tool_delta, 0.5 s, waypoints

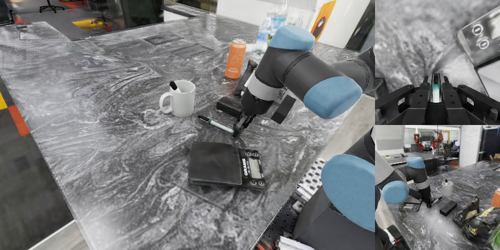R 171 405 446, -15 98 11, -59 0 -81, 9. Camera 427, 3 65 76, 100 -5 0

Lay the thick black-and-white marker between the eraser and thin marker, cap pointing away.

R488500450502505512531
